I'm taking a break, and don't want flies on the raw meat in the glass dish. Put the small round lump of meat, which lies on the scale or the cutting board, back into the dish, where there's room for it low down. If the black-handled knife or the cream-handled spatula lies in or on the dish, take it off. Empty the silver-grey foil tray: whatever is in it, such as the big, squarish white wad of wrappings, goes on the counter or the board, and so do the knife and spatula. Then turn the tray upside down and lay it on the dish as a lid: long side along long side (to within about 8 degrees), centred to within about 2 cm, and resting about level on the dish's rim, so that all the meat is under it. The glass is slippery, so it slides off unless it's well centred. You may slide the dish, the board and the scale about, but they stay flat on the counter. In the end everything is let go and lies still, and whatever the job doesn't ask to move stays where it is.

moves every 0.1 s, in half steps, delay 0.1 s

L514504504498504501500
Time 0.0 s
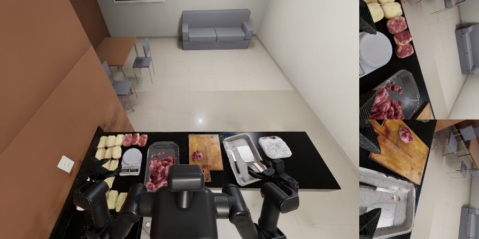C552 R608730341471559575594502535095e594741245 L390729345532558575591502459095e399741249

L526508511498508501500
L557516521496518500500
L580520529494524501500e475482505
L604526536492532502500e465478515
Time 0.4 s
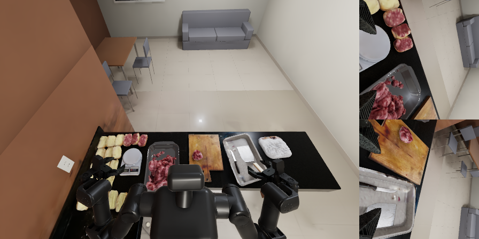C552 R608730341471559575594502535095e594741245 L403732350541560568585501447095e396740252

L615534535491536505500
L623534537491540505500
L626534538493542504500
L626534538494542506500
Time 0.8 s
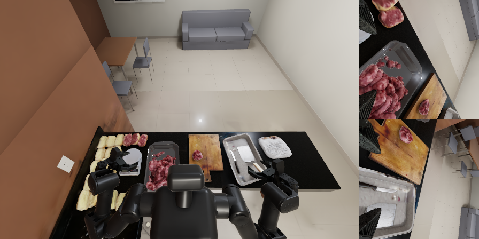C552 R608730341471559575594502535095e594741245 L423738357554565554571500429095e390737260

L628534537494542506500
L625532531497542506500
L619532530497542506500
L616532527498540508500
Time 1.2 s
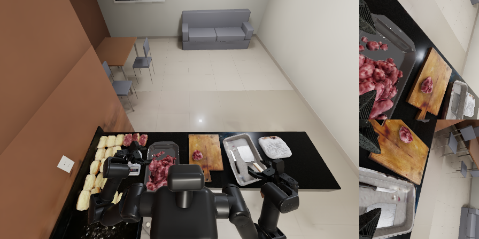C552 R608730341471559575594502535095e594741245 L448745363564569535547500412095e385734277

L609532527501538511500
L602530523501536511500e496468600
L597528522502534512500e506466602
L590528523503534514500
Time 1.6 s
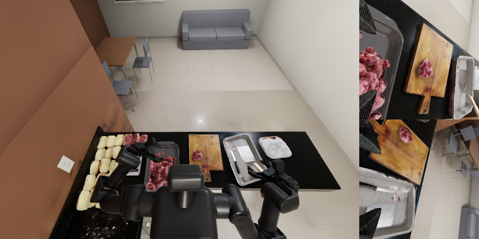C552 R608730341471559575594502535095e594741245 L469752368565574519524503403095e386729296

L591528520504536516500
L597530519503538519500
L602532519504538520500
L609538520505542525500
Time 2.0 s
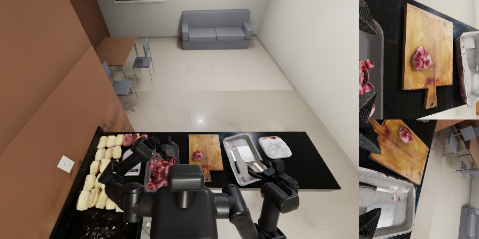C552 R608730341471559575594502535095e594741245 L491760372557582503494507400095e398723320

L614542519504544528500
L616544523504546532500
L614544524506546536500
L598540524505540534500
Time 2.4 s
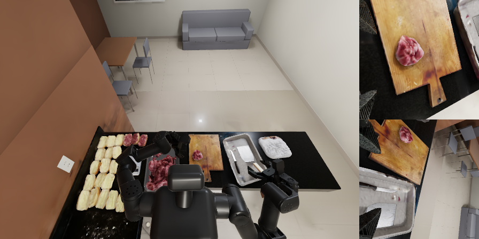C552 R608730341471559575594502535095e594741245 L511768376539592491465505406095e416718337

L580534520505532529500e626464547
L553524517503522521500e590476526
L537516509501514513500
L514508508501506506500
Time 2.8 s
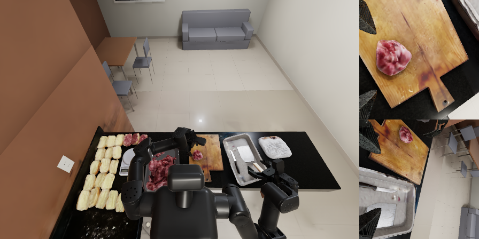C552 R608730341471559575594502535095e594741245 L523773378523596487449500414095e435712345

L504502503
hold
hold
L501514502
L504528503
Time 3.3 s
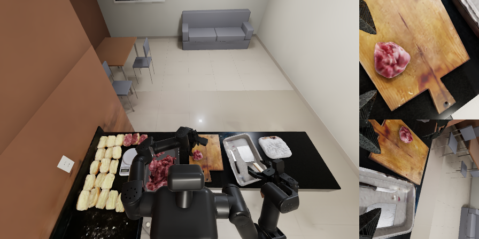C552 R608730341471559575594502535095e594741245 L524774379522597487448500415095e439712345

L510554497
L517572493
L517574489
L514566488
